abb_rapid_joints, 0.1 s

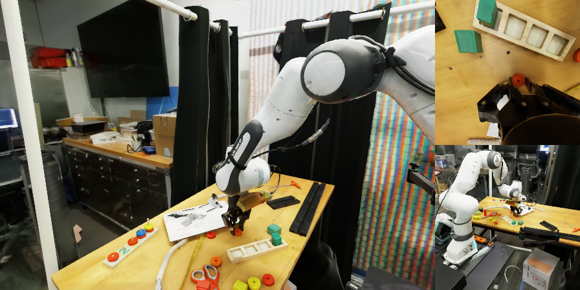R joints 1 38 -7 -112 9 151 -7, 610 -65 14, 0 0 -100, 11 99 0, 36. Camera 118 473 539, 72 -65 -24, -68 -73 -3
MoveAbsJ [1.2,38.5,-7.2,-111.9,9.3,150.5,-6.5], vmax, fine, tool0;
g_MoveTo 36.4;

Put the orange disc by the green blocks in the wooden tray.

MoveAbsJ [1.2,37.9,-7.2,-112.3,9.1,150.3,-6.5], vmax, fine, tool0;
g_MoveTo 0.5;
